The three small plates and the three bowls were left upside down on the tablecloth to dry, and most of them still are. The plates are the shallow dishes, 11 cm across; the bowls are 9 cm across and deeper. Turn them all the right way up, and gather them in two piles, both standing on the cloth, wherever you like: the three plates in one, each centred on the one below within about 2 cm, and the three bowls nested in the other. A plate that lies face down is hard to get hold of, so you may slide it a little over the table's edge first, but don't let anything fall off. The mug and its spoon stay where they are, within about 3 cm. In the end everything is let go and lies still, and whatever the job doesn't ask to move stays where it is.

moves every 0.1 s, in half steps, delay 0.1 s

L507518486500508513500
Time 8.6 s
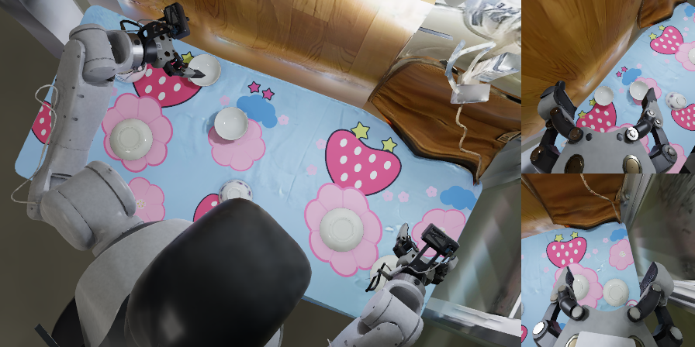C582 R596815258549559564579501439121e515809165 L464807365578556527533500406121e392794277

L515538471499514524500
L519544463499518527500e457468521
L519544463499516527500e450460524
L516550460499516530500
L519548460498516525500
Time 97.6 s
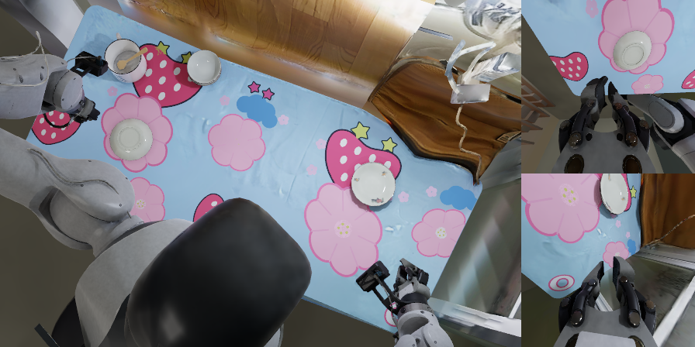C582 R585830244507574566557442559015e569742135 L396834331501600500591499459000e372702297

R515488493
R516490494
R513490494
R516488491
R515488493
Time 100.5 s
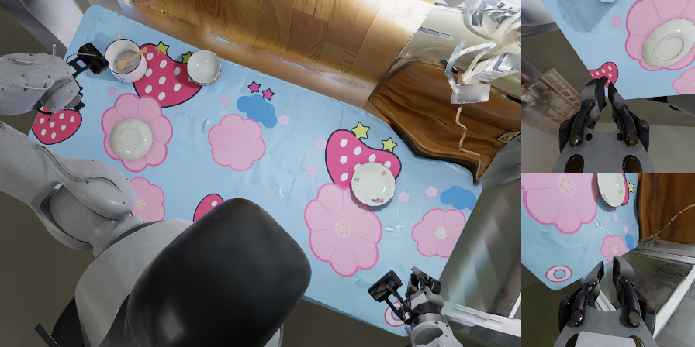C582 R590827240506574567557442559015e565742131 L384831344485597520563525427000e376698301

L482484544511544517500e516488513
L488484544510548518500e517488514
L493484545510550518500e519490516
L501484541507552518500e519490516
L505486537507554518500e521490516
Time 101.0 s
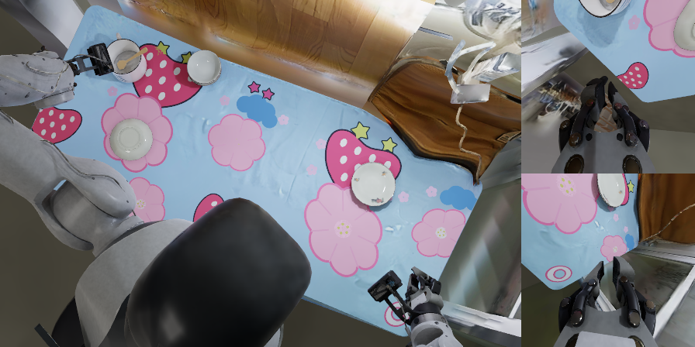C582 R590827240506574567557442559015e565742131 L382827355483592536520539410000e381695304

L513488534506556516500e521492516
L517492530504558517500e523492517
L524494525501560517500e524494519
L529498515499560517500e524494519
L528502508496560517500e524494519
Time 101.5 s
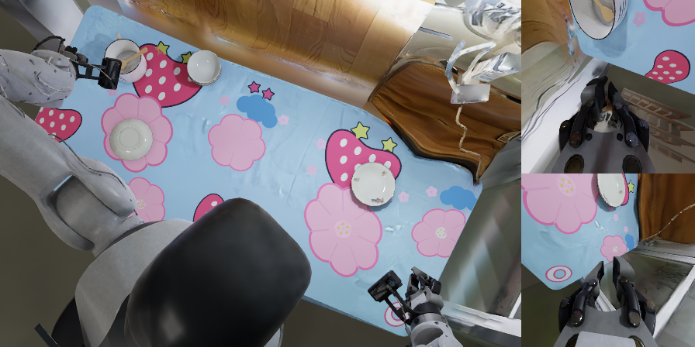C582 R590827240506574567557442559015e565742131 L388825362491588546470542414000e386693308

L531506500495560515500e524496519
L530510493493560516500e524498519
L530512485492560515500e524498519
L527516480490560516500e524500519
L522518473490558516500e524500519
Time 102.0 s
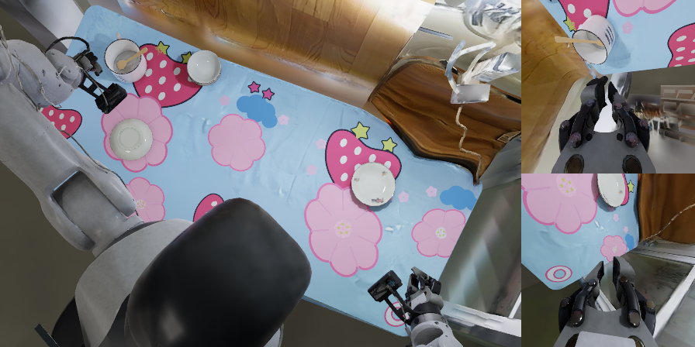C582 R590827240506574567557442559015e565742131 L396827360504591542423529443000e392693313

L520518468486558514500e523502517
L516518463486556514500e523502517
L509518464486554514500e523504517
L505520459483550514500e520504517
L500518460486548514500e519506516
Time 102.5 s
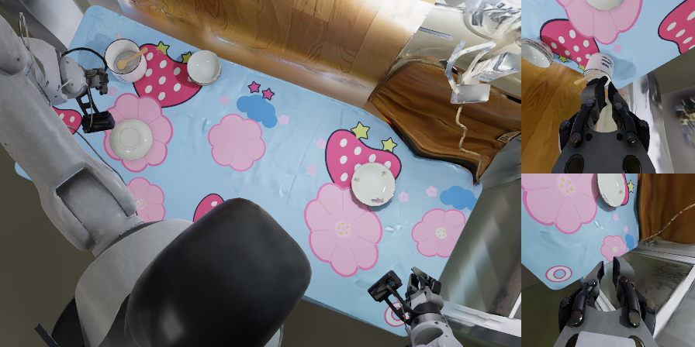C582 R590827240506574567557442559015e565742131 L401832349510596525401512492000e398693317

L496518461488546513500e519506516
L493516458486544512500e519506516
L490514461486540512500e517506514
L490512467486538512500e515506511
L490510469488534510500e512506511
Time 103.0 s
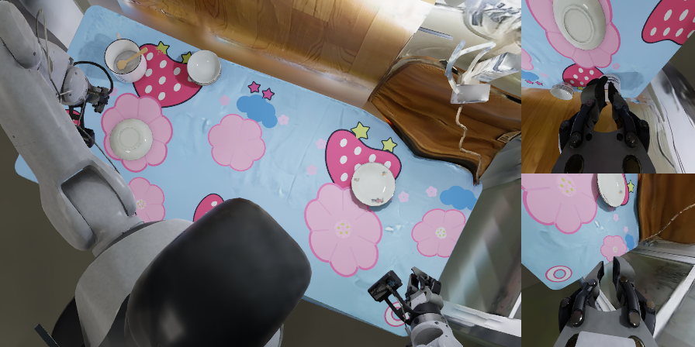C582 R590827240506574567557442559015e565742131 L400836339506599510405503530000e402695321

L486508475489530509500e512506511
L486508478491526508500e511506509
L489506483492520506500e509506508
L491504487494516505500e507504505
L492502491495512504500e505502503
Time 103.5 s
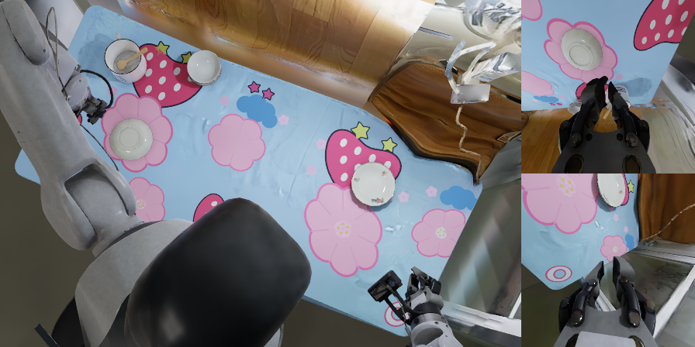C582 R590827240506574567557442559015e565742131 L397838334501600501413500550000e405696323

L493502495497506503500e503502503
Le501502502
hold
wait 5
L502524499
L502546499
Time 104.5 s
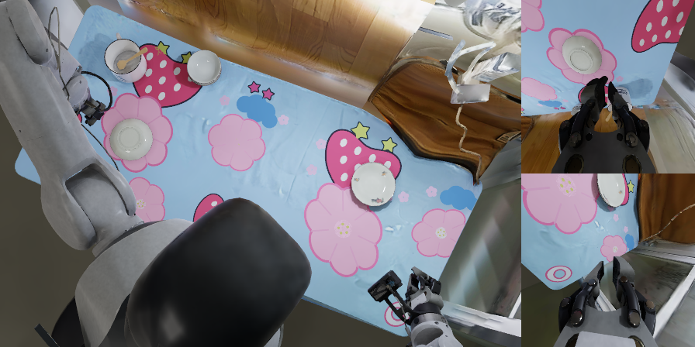C582 R590827240506574567557442559015e565742131 L396839333500600500415500552000e405697323

L502556499
L500556500
L500534500
L502528499502502499500
L498530501
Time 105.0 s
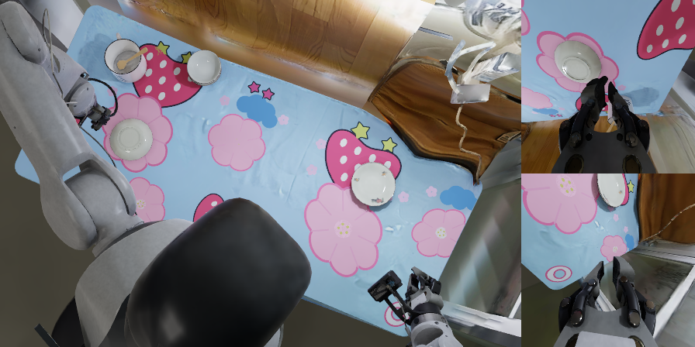C582 R590827240506574567557442559015e565742131 L396851333500600501415500553000e398708326

L499522498
L500520500
L501522502
L500520500
L498510501
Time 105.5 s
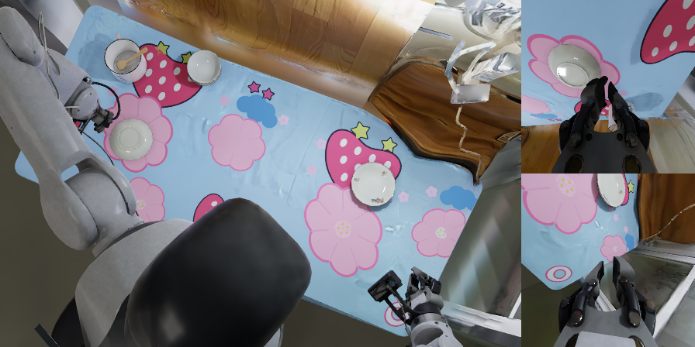C582 R590827240506574567557442559015e565742131 L397856333500600501415500553000e394713326

L498510501
L498512501
L500512500
L500512500
L500512500
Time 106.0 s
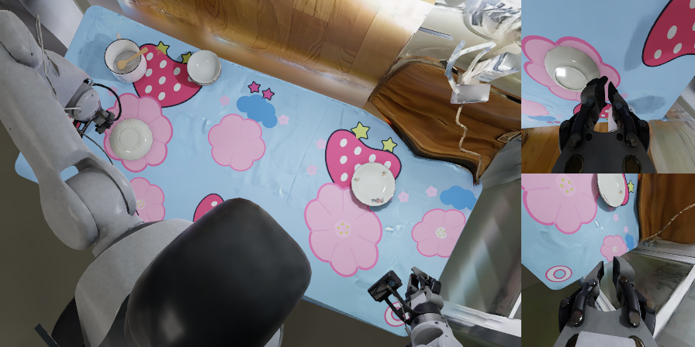C582 R590827240506574567557442559015e565742131 L397859333500600501415500553000e393716326

L498510501
L498506501
hold
hold
hold
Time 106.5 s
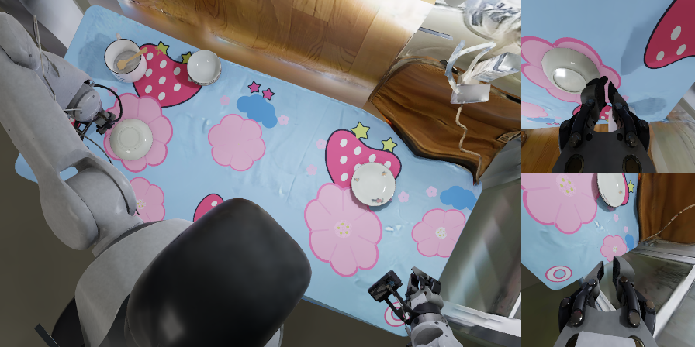C582 R590827240506574567557442559015e565742131 L397860333500600501415500553000e391718326

L498504501
L500510500
L503512500
L503512500
L501512502
L500510500
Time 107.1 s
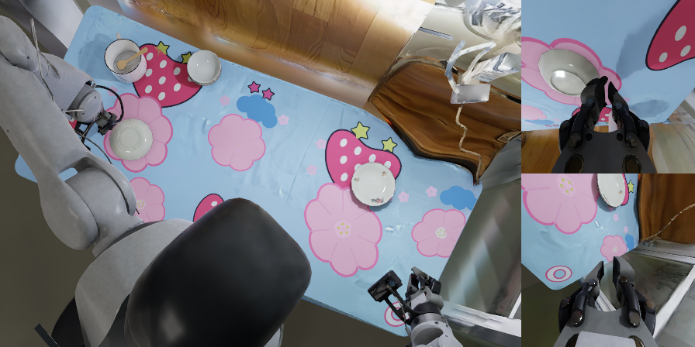C582 R590827240506574567557442559015e565742131 L397863333500600501415500553000e390721326

L501510502
L501512502
L503512500
L502512499
L501512502
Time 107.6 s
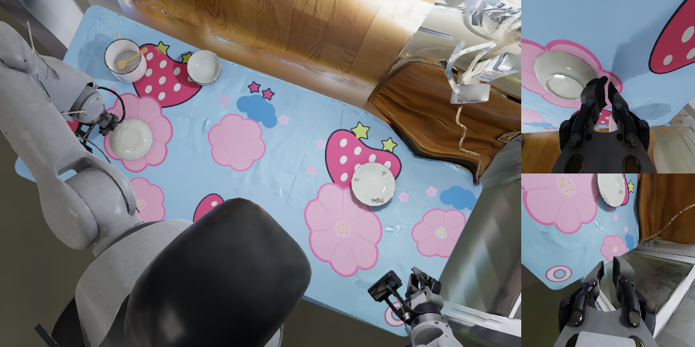C582 R590827240506574567557442559015e565742131 L397866333500600501416500553000e388724325

L501512502
L501508502
L500504500
L500504500
hold
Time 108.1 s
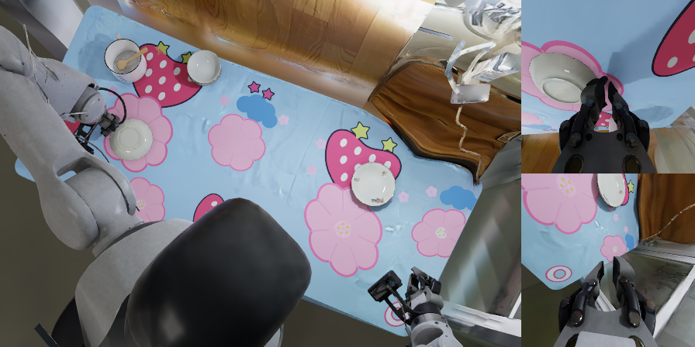C582 R590827240506574567557442559015e565742131 L397868334500600501415500553000e386726324

L500504500e507502505
hold
L497504500
L500500500
hold
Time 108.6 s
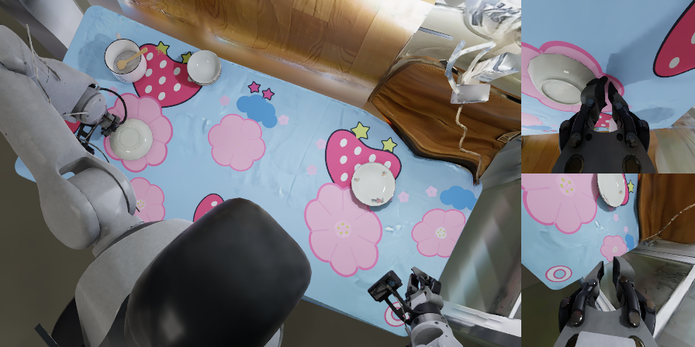C582 R590827240506574567557442559015e565742131 L397868334500600501416500554000e387727325

L500498500
L500496500
hold
hold
hold
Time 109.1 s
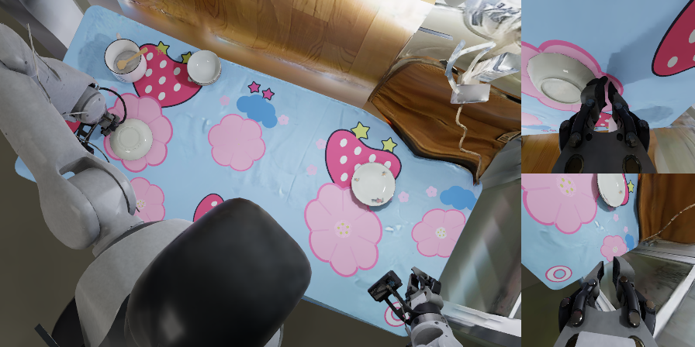C582 R590827240506574567557442559015e565742131 L397868334500600501415499553000e387726325

hold
L500496497
L499492496
L505494493
L513498491
L524500488
L532500486
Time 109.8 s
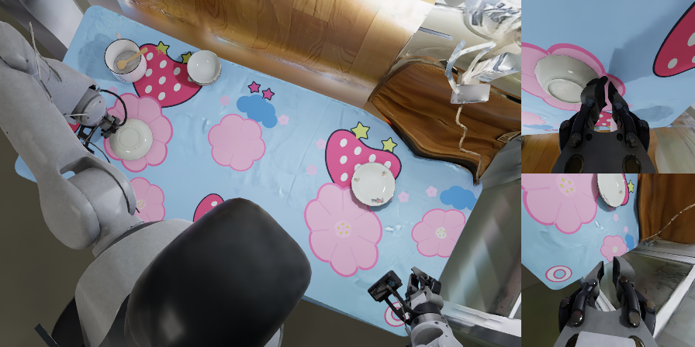C582 R590827240506574567557442559015e565742131 L399867332500600501415499553000e388725325

L545500475494500490500
L555500469490500482500
L558500466489500481500
L560500465489500481500
L558498466487500482500
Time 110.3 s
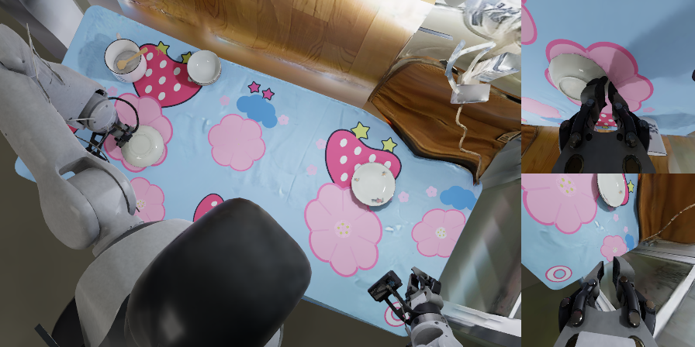C582 R590827240506574567557442559015e565742131 L410867325511599494416512553000e387727324

L558498466487500482500
L558500469490500482500
L558500466490500482500
L560498465489500481500
L559498468489500481500
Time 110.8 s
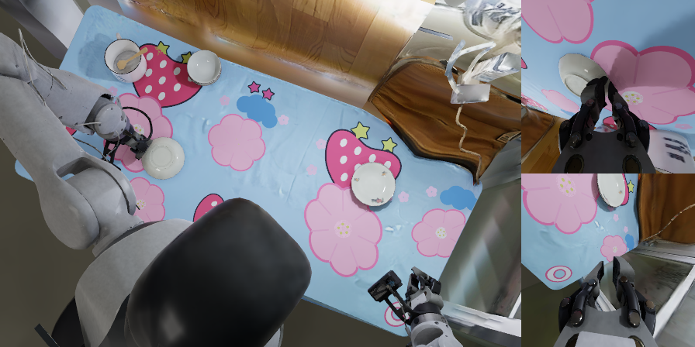C582 R590827240506574567557442559015e565742131 L425867315528594483420533550000e383732322

L558500469489500481500
L556500471490500482500
L556500471495500488500
L558500469
L562498465
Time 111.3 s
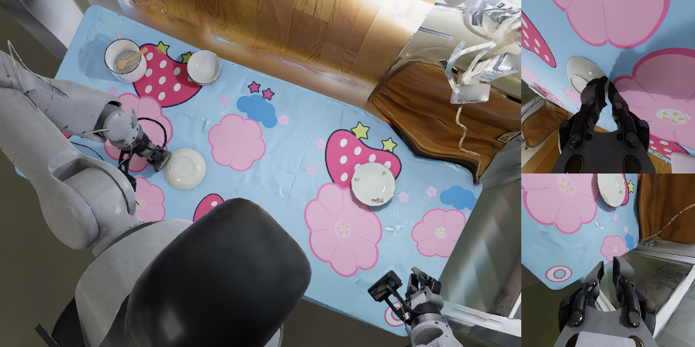C582 R590827240506574567557442559015e565742131 L437867307538590476424545548000e379739318

L559496468
L541496481
L535496486
L532498486
L535498483
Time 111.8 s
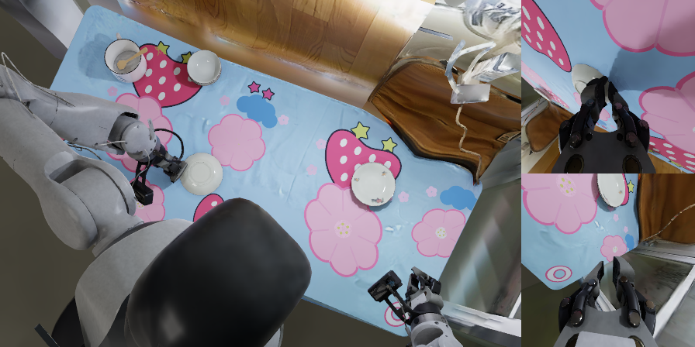C582 R590827240506574567557442559015e565742131 L448867301538589476425545548000e377746315

L528498487
L516498491
L513500494
L512500492e508504506
L513498491e511504509
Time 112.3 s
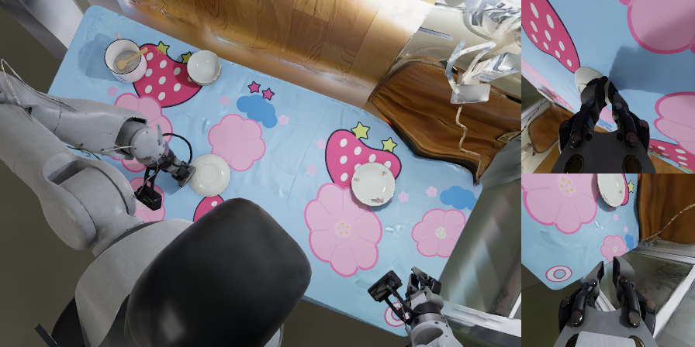C582 R590827240506574567557442559015e565742131 L453867298539589476425546548000e376750313

L512498495
L513500497
L513500494
L510500494
L507500496
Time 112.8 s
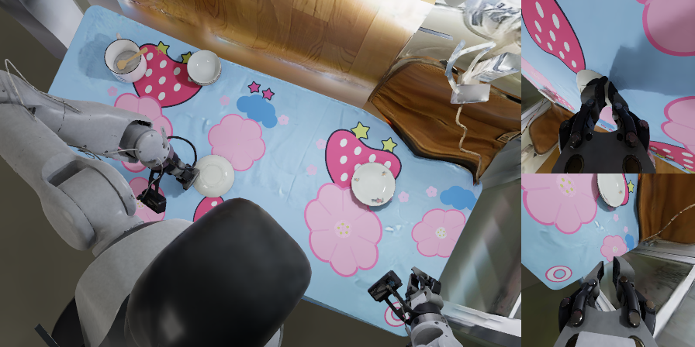C582 R590827240506574567557442559015e565742131 L456867296539589476425546548000e378751314

Le506498508
Le508496509
hold
hold
hold
